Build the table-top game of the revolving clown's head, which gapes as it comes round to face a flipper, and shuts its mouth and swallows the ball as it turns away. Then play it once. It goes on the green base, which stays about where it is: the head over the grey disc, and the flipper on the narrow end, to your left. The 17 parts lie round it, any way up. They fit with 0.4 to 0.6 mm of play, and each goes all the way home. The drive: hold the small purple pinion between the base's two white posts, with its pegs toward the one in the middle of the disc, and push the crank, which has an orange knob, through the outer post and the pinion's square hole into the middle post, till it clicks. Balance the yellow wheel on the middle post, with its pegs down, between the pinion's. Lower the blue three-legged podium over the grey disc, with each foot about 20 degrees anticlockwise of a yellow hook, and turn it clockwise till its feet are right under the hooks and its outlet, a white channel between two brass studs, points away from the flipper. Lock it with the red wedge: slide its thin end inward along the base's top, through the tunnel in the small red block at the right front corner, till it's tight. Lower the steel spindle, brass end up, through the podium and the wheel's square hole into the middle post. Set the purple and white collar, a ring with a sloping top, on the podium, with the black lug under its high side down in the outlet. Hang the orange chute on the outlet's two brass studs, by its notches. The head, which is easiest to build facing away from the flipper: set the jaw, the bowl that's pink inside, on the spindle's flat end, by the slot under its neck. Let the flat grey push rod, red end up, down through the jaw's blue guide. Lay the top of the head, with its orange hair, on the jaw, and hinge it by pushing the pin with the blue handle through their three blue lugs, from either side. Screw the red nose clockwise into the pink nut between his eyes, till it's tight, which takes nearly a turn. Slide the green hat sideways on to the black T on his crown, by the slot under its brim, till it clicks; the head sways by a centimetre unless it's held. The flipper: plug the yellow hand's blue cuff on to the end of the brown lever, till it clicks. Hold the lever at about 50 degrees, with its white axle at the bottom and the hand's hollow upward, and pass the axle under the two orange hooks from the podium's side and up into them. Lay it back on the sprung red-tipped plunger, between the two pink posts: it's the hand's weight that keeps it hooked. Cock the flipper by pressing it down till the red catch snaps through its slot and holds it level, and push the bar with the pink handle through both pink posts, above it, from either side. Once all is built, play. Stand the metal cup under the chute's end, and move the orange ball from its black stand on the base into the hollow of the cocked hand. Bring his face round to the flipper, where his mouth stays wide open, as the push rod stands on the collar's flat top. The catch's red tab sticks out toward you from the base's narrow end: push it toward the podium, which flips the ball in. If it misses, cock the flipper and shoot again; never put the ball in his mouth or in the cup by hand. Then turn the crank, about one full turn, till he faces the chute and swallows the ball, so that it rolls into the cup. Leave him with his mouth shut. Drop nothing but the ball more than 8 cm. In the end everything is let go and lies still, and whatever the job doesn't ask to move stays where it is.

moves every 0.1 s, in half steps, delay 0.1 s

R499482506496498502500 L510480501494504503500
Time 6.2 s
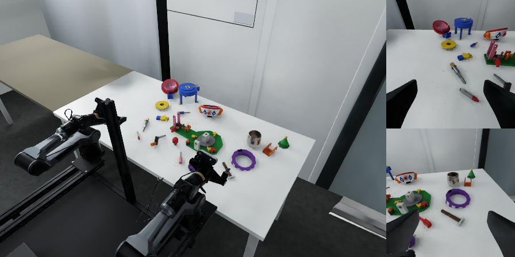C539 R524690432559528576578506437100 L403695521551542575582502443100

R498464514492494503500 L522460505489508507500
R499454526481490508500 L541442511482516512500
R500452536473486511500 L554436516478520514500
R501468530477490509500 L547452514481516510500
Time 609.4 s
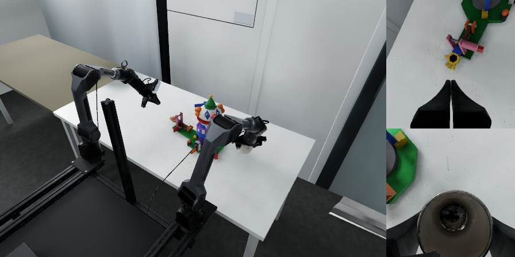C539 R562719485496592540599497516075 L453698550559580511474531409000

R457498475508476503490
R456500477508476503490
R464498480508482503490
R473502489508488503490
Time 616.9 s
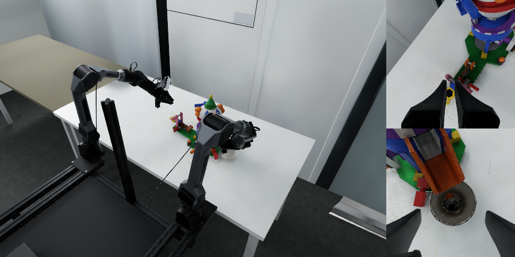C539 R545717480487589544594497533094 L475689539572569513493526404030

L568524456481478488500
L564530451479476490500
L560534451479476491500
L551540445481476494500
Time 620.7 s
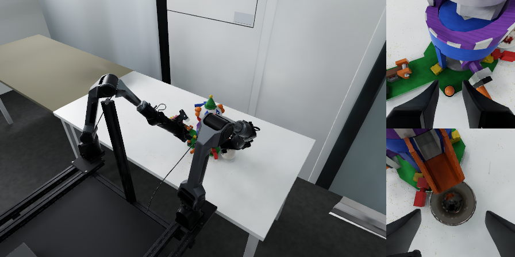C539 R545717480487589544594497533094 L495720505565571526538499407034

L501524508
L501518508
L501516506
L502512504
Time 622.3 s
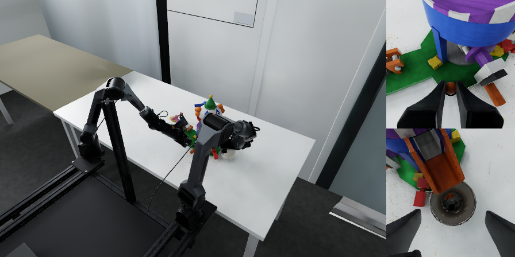C539 R545717480487589544594497533094 L495727506565571527539499408016

hold
hold
L500488504
L499476506
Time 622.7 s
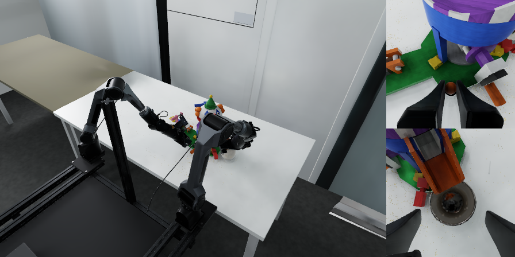C539 R545717480487589544594497533094 L495727506565571528539500408016

L502450504
L504426500498504498490
L511394491497516492490
L518374486496526485490
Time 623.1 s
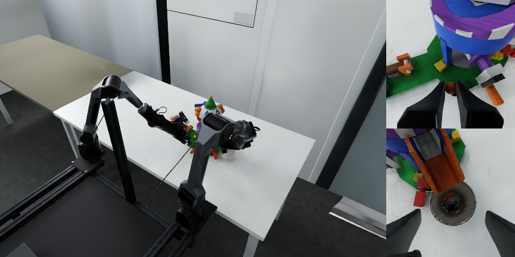C539 R545717480487589544594497533094 L494718507565571528539500408016

L514364480498536482490
L509362479500540480490
L498368482504542482490
L489374487510546485490
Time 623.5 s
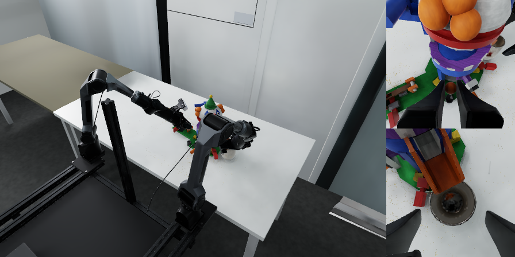C539 R545717480487589544594497533094 L496697506575564515522496403016

L483400508515548496490
L479422528518546504490
L478464548515536514490
L477496560512528521490
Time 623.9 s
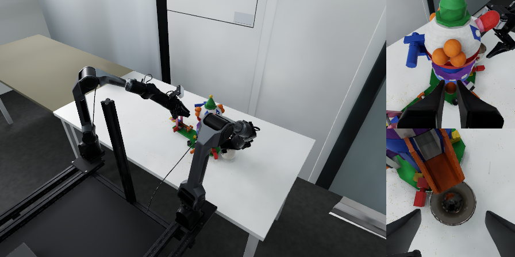C539 R545717480487589544594497533094 L493684511577563502500504400016

L481512558508522521490
L481530558505516525490
L479538560503512525490
L479538558501510524490
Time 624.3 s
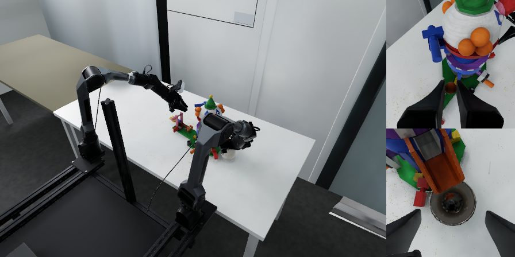C539 R545717480487589544594497533094 L490688523569572499492507401016

L475540558499508524490
L471542559499506524490
L471542557497504522490
L467544555495504522490
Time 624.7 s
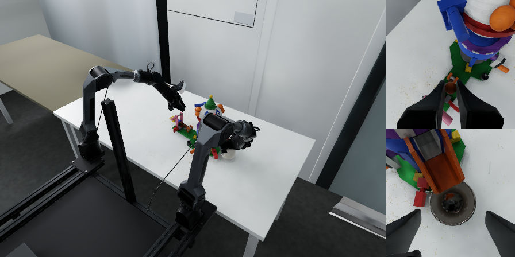C539 R545717480487589544594497533094 L486696534560580498488506401016

L463544554495502524490
L462542552497504522490
L460542546498502520490
L463538538496502518490
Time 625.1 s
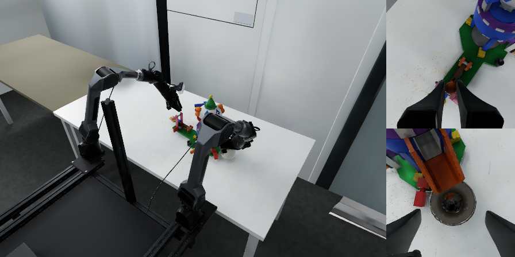C539 R545717480487589544594497533094 L481704544551586496488502401016

L468532531496502516490
L473526525496504514490
L480518518497504510490
L485516510499504508490
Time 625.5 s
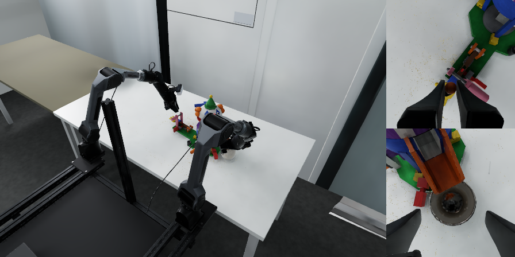C539 R545717480487589544594497533094 L477710550545589495489500401016

L490516503499504506490
L492514501500504504490
L490514501
L490516501500502504490
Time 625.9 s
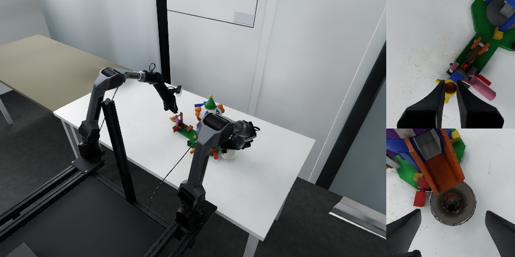C539 R545717480487589544594497533094 L475712550544590494488500401016

L490518501
L492516499
L494510497
L496506496
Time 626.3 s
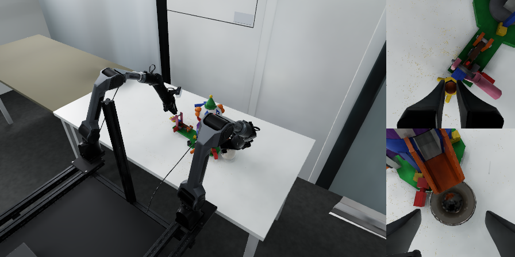C539 R545717480487589544594497533094 L475715551543590495488500401016

L496502496
L496502496
L497502494
L497502494
L496502496
L496500496
L498500496
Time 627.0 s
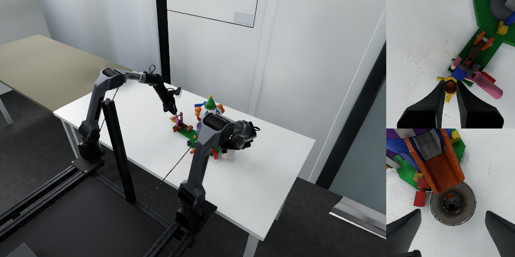C539 R545717480487589544594497533094 L474715551543590495488500401016

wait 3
L498510500498502502490
L496522502
L496534502
L496538502
L498536502
L501532506
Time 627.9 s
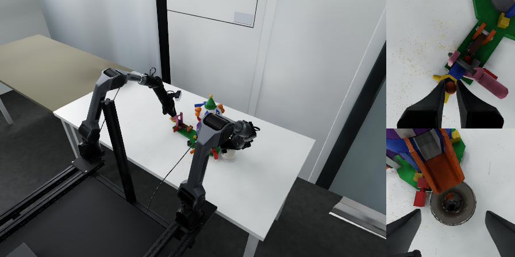C539 R545717480487589544594497533094 L473721550541591492486497401016

L503520506502498500514
L503510506502498500505
L504502504
L503500506
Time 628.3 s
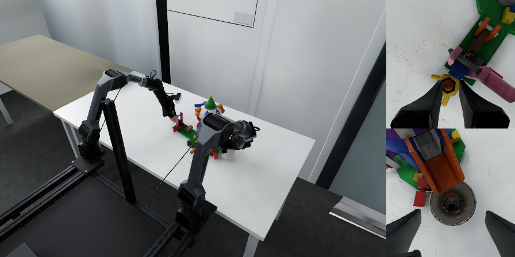C539 R545717480487589544594497533094 L473723550541591492486497401021

L503502506
L501502506
L502500504
L502498502500500500505
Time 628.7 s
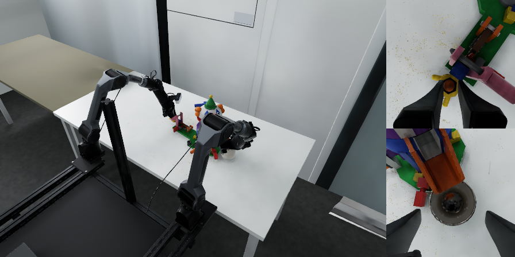C539 R545717480487589544594497533094 L473724551541591493487498401021

L502498502500500500505
hold
hold
hold
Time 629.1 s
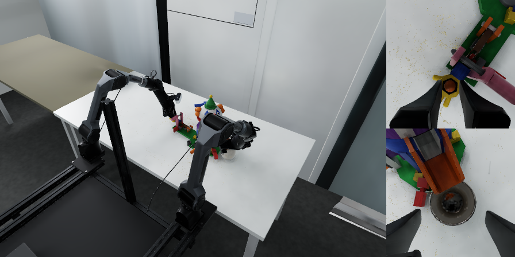C539 R545717480487589544594497533094 L473723551541591493487498401025

hold
L498482498
L498464498
L498450498
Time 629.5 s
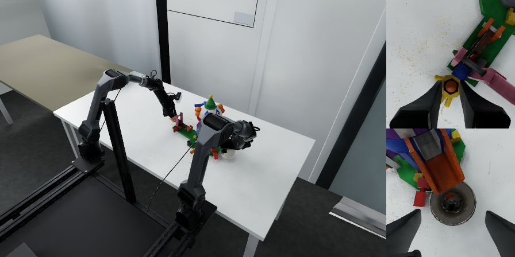C539 R545717480487589544594497533094 L473722551541591493487498401025

L500440498
L500456498
L498474496
L498486496
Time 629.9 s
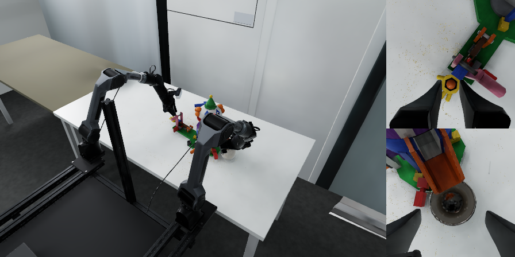C539 R545717480487589544594497533094 L474716551541591493487498401025

L498490498
L498490498
L500490498
L500492498
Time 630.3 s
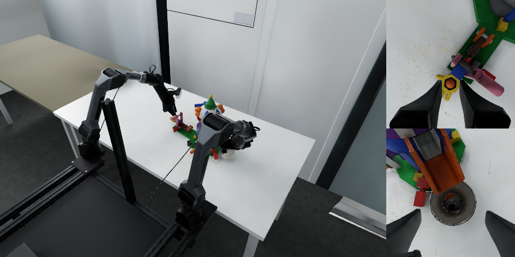C539 R545717480487589544594497533094 L473716551541591493487498401025

L500494500
hold
hold
hold
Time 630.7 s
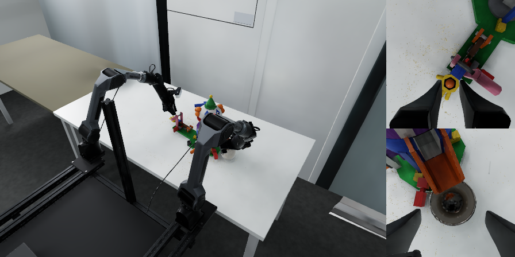C539 R545717480487589544594497533094 L473715551541591493487498401025

hold
R502472496
R505446491502500498500
R505406491507498495500
R503382492511496491500
R499370494516494486500
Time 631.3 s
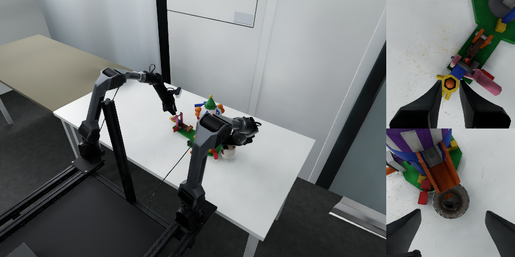C539 R546704480489587547594493534094 L474715551541591493487498401025

R493368493518494484500
R487368492520494482500
R481368492520494480500
R468372498522494482500
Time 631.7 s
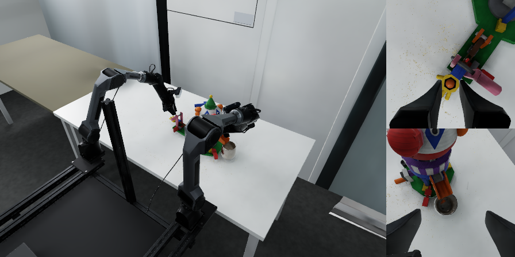C539 R545681479497582558591478536094 L474715551541591493487498401025

R457376505526494483500
R441386525531496490500
R426394546537498496500
R414408564541504509500
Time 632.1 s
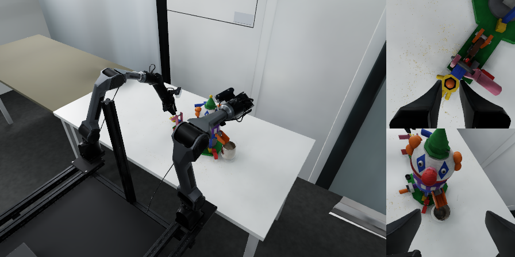C539 R536661481501572569587465535094 L474715551541591493487498401025

R411416574544506517500
R417434571539508525500
R426452562533508528500
R438464551525508525500
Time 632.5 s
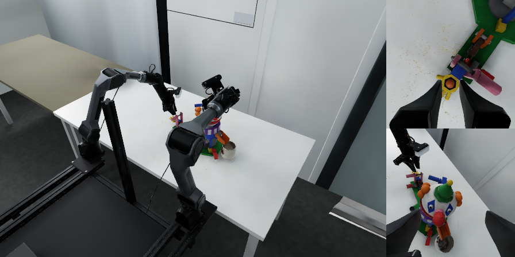C539 R522649492497555583591467525094 L474715551541591493487498401025

R438470547523510529460
R432472546522510533460
R445478538519510528460
R443482538518510532477
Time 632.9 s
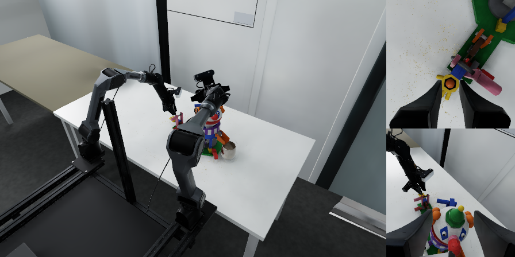C539 R511645499492545589596479519046 L474715551541591493487498401025

R435486539518512538490
R452490529512510532500
R451496524510512533500
R445500526510514539500
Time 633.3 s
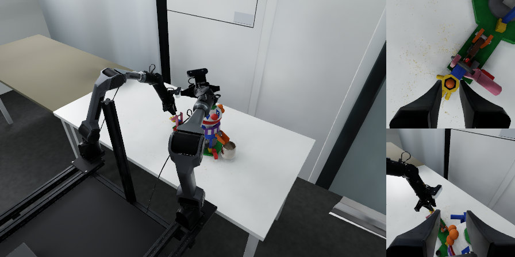C539 R502643504490536593599494513037 L474715551541591493487498401025

R434508527509516545500
R433514524506518549500
R435526521502520549500
R438538517500522548500
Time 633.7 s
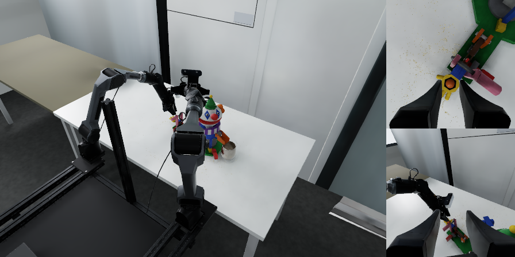C539 R490644507489529595598518506037 L474715551541591493487498401025

R440552511495524546500
R443562505491524545500
R448572498487526541500
R453578490484528536500
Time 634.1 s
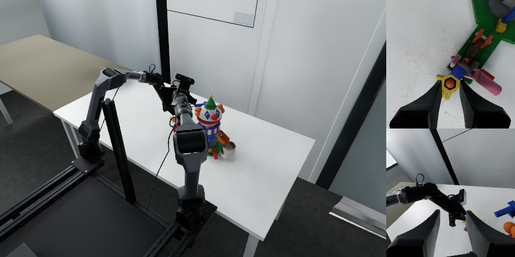C539 R479652507492529595590544494037 L474715551541591493487498401025

R469566492487522523500
R476570485486522516500
R476576479484524516500
R476580477484524516500
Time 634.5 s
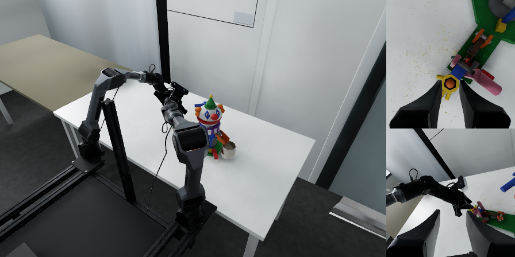C539 R473661504500535594582554480037 L474715551541591493487498401025

R481588472482526512500
R486590466483526508500
R490592461481528504500
R495568471488520501500
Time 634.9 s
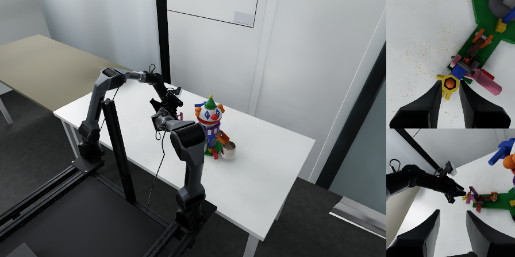C539 R469674499509543590574557465037 L474715551541591493487498401025

R503568470488520497500
R508574467487520490500
R511586459483522488500
R510566469487516490500
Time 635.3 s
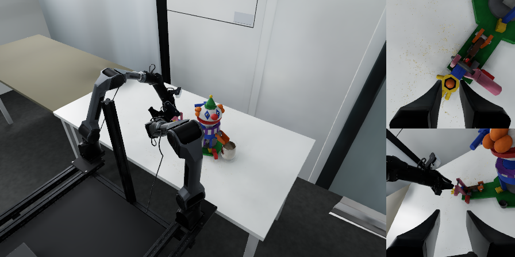C539 R469684494519549585571553454037 L474715551541591493487498401025

R518566470488516484500
R524572469486516478500
R530582465483518474500
R536584466481516470500
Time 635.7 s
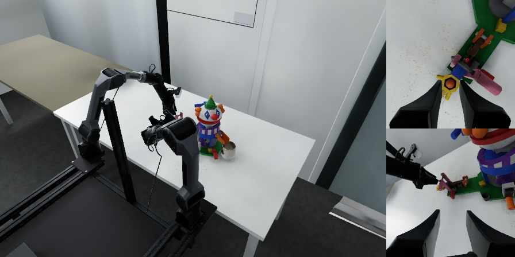C539 R472695489530552580571544445037 L474715551541591493487498401025

R542584469482514468500
R541572475483510470500
R547568475484510468500
R551568476484508466500
